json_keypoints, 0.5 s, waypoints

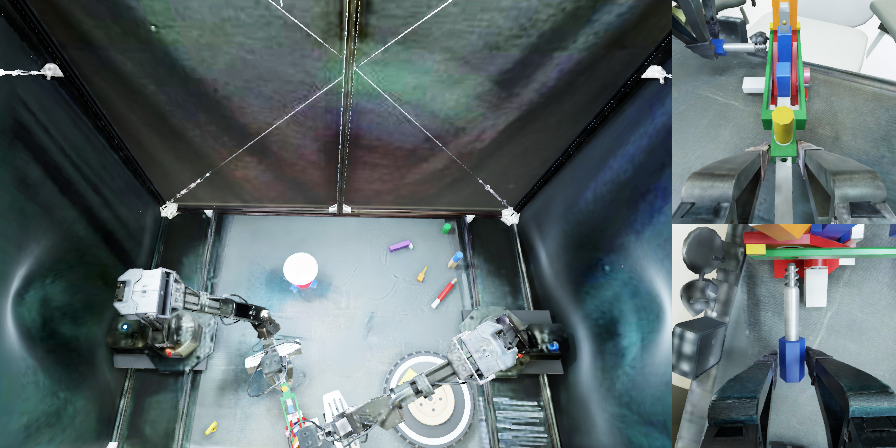R -232 10 66, -8 23 -97, 94 35 1, 20. L -134 147 66, -75 -29 -59, -36 93 -1, 19. Camera -213 27 1238, 44 -1 -90, 1 -100 2
{"right": {"points": [-222.7, -17.9, 181.8, -251.1, 3.0, 65.4, -213.7, 17.0, 65.6]}, "left": {"points": [-43.2, 182.6, 136.8, -140.5, 165.7, 65.9, -126.6, 129.0, 66.3]}}

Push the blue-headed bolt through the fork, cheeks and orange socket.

{"right": {"points": [-224.3, -15.1, 182.0, -243.5, 9.4, 65.7, -224.8, 16.5, 65.8]}, "left": {"points": [-43.3, 183.9, 138.6, -137.1, 157.6, 67.8, -130.0, 139.0, 68.0]}}
